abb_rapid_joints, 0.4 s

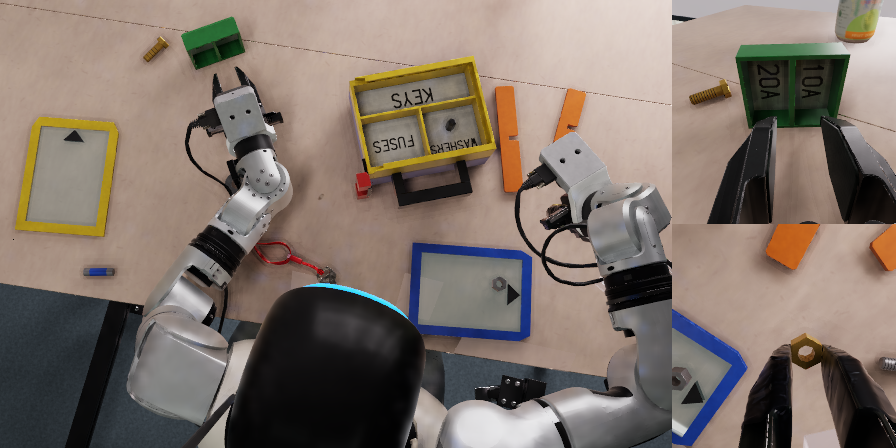R joints -67 -67 53 6 35 64 50, 308 -205 57, 16 20 -97, 75 -66 -2, 17. L joints -20 22 -18 12 -29 -3 57, 354 251 40, 78 61 -15, 61 -79 -1, 25. Camera 56 7 920, 17 6 -98, 30 -95 0
T_ROB_R: MoveAbsJ [-66.8,-66.5,53.3,6.1,35.0,64.3,50.5], vmax, fine, tool0;
T_ROB_R: g_MoveTo 16.5;
T_ROB_L: MoveAbsJ [-19.9,22.0,-18.0,11.9,-29.2,-2.8,57.1], vmax, fine, tool0;
T_ROB_L: g_MoveTo 24.7;

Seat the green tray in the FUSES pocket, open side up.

T_ROB_R: MoveAbsJ [-63.8,-67.8,51.3,11.2,36.0,64.0,48.4], vmax, fine, tool0;
T_ROB_R: g_MoveTo 0.0;
T_ROB_L: g_MoveTo 23.7;
